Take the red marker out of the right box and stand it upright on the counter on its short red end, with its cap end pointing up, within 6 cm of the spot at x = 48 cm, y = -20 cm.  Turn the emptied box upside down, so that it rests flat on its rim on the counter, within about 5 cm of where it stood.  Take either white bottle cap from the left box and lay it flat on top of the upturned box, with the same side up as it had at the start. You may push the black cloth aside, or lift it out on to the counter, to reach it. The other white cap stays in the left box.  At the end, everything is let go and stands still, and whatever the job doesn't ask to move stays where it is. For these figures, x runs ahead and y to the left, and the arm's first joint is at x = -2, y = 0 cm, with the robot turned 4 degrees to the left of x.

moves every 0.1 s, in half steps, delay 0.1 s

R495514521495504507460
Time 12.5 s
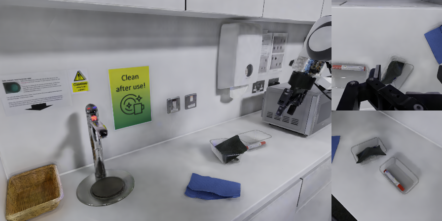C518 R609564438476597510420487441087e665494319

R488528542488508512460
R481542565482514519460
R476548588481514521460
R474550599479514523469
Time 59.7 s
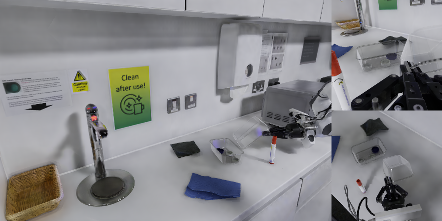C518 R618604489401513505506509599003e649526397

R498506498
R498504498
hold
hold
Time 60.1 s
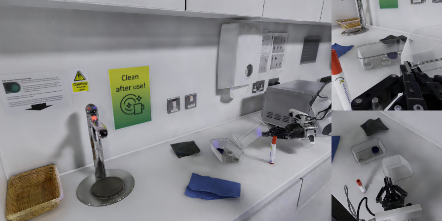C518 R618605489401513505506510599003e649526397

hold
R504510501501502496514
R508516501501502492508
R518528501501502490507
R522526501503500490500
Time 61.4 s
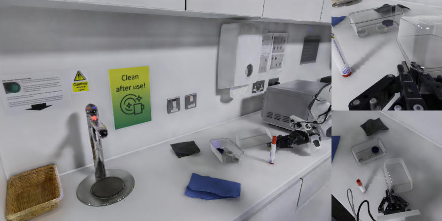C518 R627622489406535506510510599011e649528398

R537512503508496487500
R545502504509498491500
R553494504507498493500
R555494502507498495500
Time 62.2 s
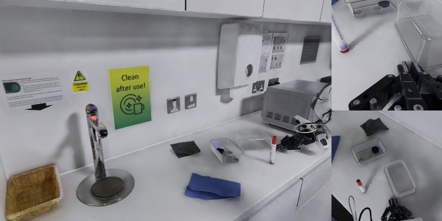C518 R637626490411545506511508599011e650529399

R528494498506496501500
R526494498504496501500
R526494496504496501500
R526494496504496501500
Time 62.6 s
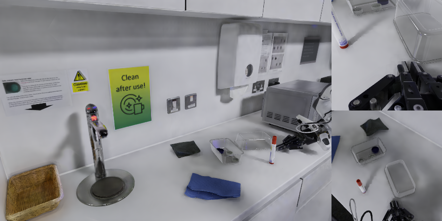C518 R640626490412546506511507599011e651529399

R523494495504496501500
R520494495505496503500
R515494494505496503500
R511494494505496503500
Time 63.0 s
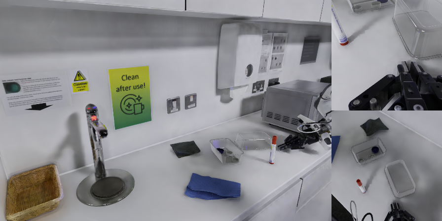C518 R642626491412547507511507599011e651530399

R509494495505496503500
R509494495505496503500
R509494495505496503500
R507494495503496504500
R503494495
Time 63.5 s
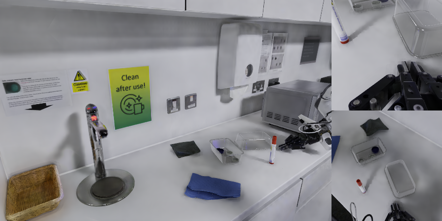C518 R643626490412547506510506599011e652530399

R500494498
R498494500
R496494501
R496494503
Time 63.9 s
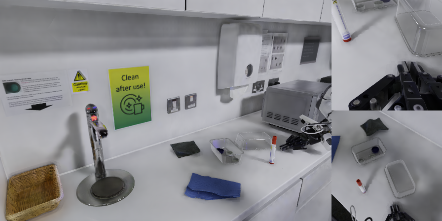C518 R644626490411546505509506599011e652531400

R496494503
R496494503
R496494503
R498494502
R498496502
R498496500
R498496500
R498496500
R498496500
R498496500
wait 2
R502472500500498488540
R508448499503494475540
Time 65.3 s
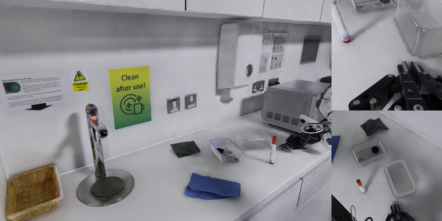C518 R644625490411546505509505599012e652530399

R501412496503488453540
R493388493504484433530
R446400490506484428521
R405422483508486430511
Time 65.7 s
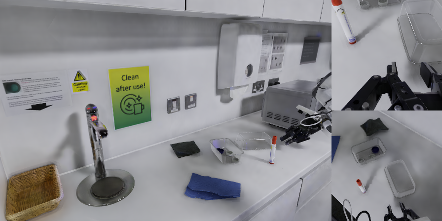C518 R644614490422562501503502600047e646523394

R375456474507488436500
R368482464505488439500
R371496462506490441500
R378498465506490445500
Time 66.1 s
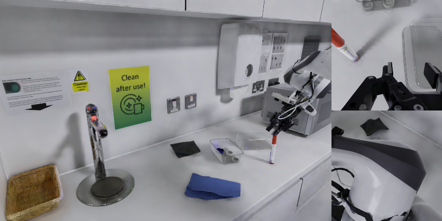C518 R621604489449586497493500600054e632511380

R382502468508490446500
R385506470509490450500
R385516474509490452500
R386526478508490454500
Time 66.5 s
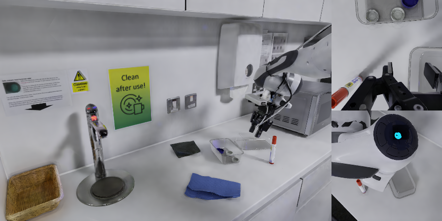C518 R602604485469595496488500599054e624508372

R386532482508490456500
R385540490510490456500
R406536503509492462500
R423532513510492468500
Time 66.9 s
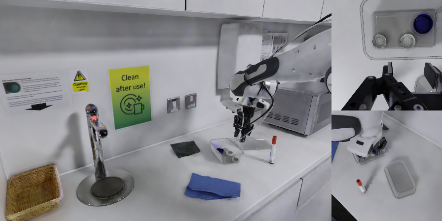C518 R583608479488599496483502599054e615509368

R461522522509494477500
R487512524508496485500
R503504524505498491500
R507498521505498493500
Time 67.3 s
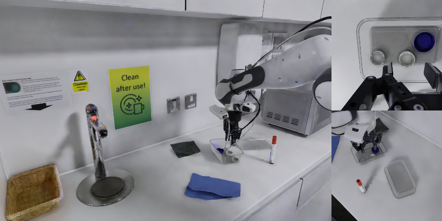C518 R575612478497600498481502598054e608513368

R507496519505498493500
R507496517505498493500
R504500514503498495500
R501502510
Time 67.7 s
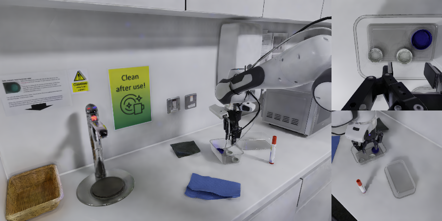C518 R576611480499600499480500598054e608514369

R501504506
R501504504
hold
hold
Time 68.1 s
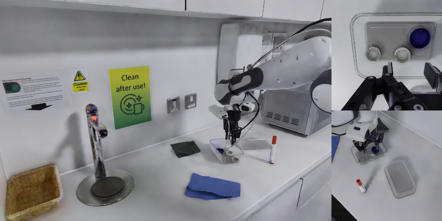C518 R576611481500600500480500598054e607514369

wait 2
R498510498
R498520498
R497540496
R497554496
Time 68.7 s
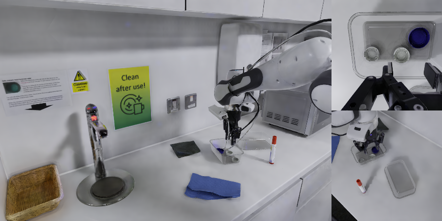C518 R576612481500600500480500598054e607515369

R497550494
R497548492
R495542491
R493538491499500506500
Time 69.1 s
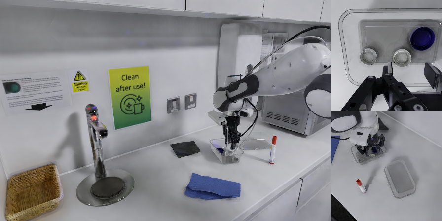C518 R577619482503600501480500598054e605517371

R493530491499500506500
R493526491497498507500
R492524489497498508500
R493524491497498508500
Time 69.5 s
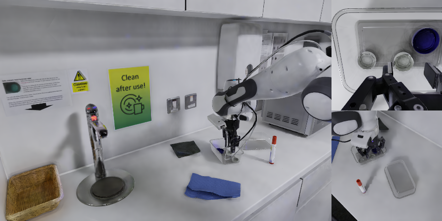C518 R577623482503600501480500598054e604519372

R495522491499498508500
R495522491499498506500
R494522489499498506500
R492518489497498507500
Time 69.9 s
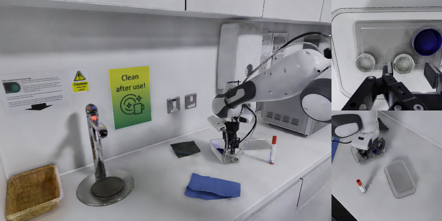C518 R577625482503600501481500598054e604519372

R492514489497498508500
R493510491497498508500
R495506491499498508500
R495506491499496508500
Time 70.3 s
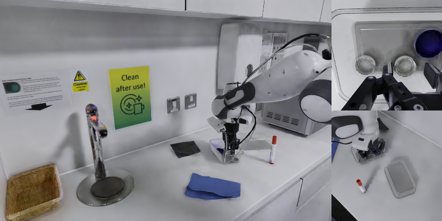C518 R577626482503600501481500598054e603520372

R493506491499496508500
R495504491499498506500
R497502490
R499498492
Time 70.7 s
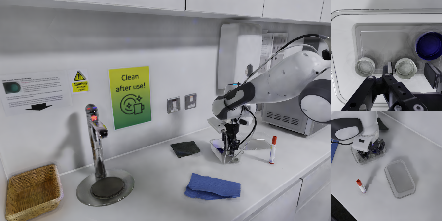C518 R576628481501600500480500598054e604520372

R499496494
R499494494
R499494494
R499494496
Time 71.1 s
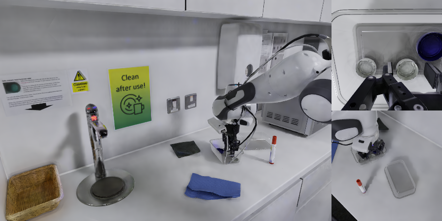C518 R576628481500600500480500598054e604520372

R500496498
hold
hold
hold
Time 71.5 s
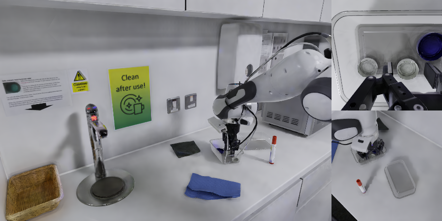C518 R576627481499600500480500598054e604519372

hold
R500500502500500498460
R500500502500500498460
R500500502500500498460
R500500502500500498460
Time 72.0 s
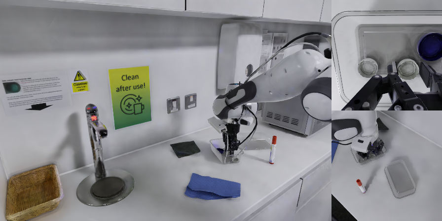C518 R576627480499600500480500598036e604519372

R500500502500500498469
R500500502500500498469
R500500502500500498469
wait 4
R500478502
R500456500
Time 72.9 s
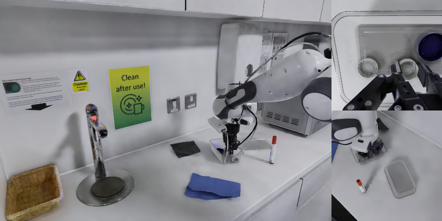C518 R576627481500600501480499598031e604518372

R502420498
R503388493
R525376505
R547378516
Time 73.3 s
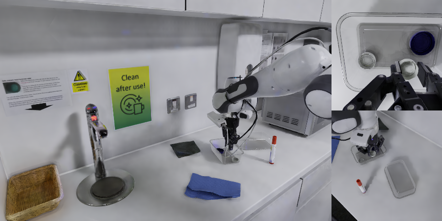C518 R575618482501600501478499598031e606517371

R571416528
R584454538
R589486544
R565500531
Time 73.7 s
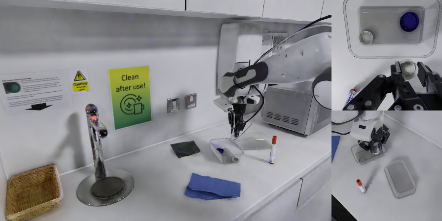C518 R584604487500600502481498598031e611513371

R559504534
R558506540
R566508549
R552508541
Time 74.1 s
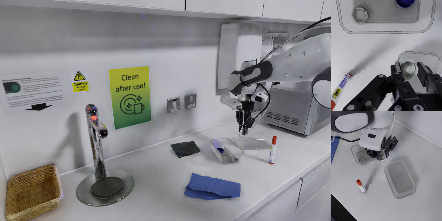C518 R597604493501600501481499598031e614514375

R555508545
R553508547497496505490
R558506550497496505490
R544508542497498507490
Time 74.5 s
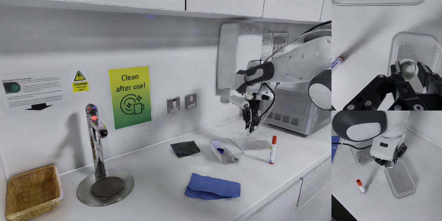C518 R607604498502600501481499598031e616517379

R538518539497498507490
R527526534497498507490
R523530531497498505490
R518528528
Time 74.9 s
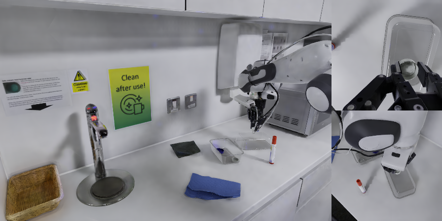C518 R614605502502600501481500598031e618519383

R507530519
R498528514499496506490
R491528509499496506490
R491526509501498506490
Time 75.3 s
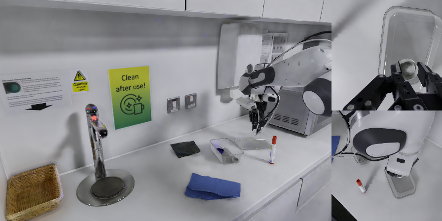C518 R616609504502600500481501598031e618522386

R492526511501498506490
R494526511501498506490
R494526513503498506490
R494520513503498506490
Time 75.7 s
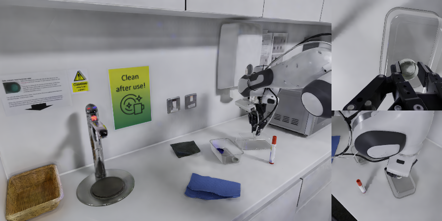C518 R616612504503600498480502598031e617523386

R494516515503500508490
R496512513503500508490
R496510515503500508490
R496508513503498506490
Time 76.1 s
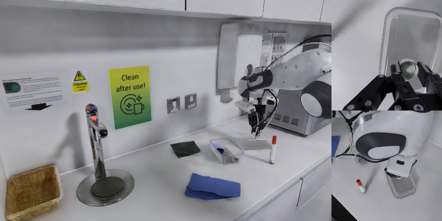C518 R616613504503600498480502598031e617524387

R494508513503498506490
R496508513503498506490
R497506508
R499504506
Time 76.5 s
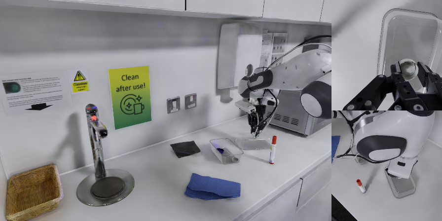C518 R615614505500600499480501598031e618524387

hold
hold
hold
hold
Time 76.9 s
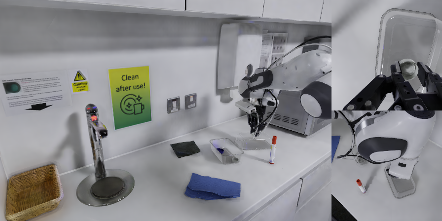C518 R615614505499600500479500598031e618524388

hold
hold
R502498500500500498519
R502498500500500498519
R502500500500500498519
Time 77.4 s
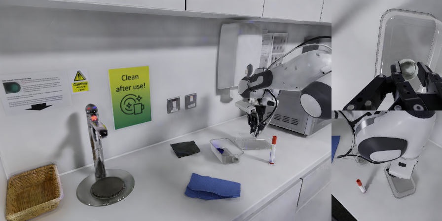C518 R615614505499600500479500598035e618524388

R502500498500502498512
hold
hold
hold
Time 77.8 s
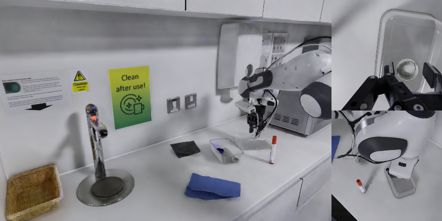C518 R615614506499600500479500598050e618524388

hold
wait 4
R502474498
R502448498
R502410498
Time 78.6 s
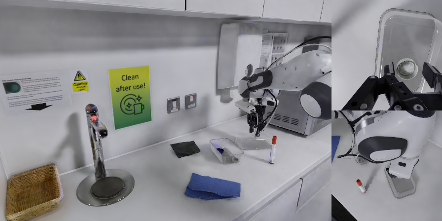C518 R615613506500600500480500598050e618524388

R499378492
R498378488
R498392484
R500432484
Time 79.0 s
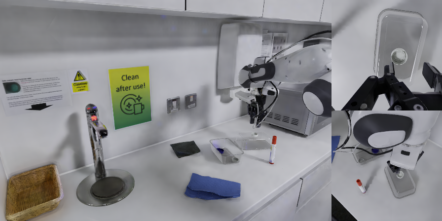C518 R615599507501600502480499598050e619522387

R502466486
R504488487
R505496489
R503496492
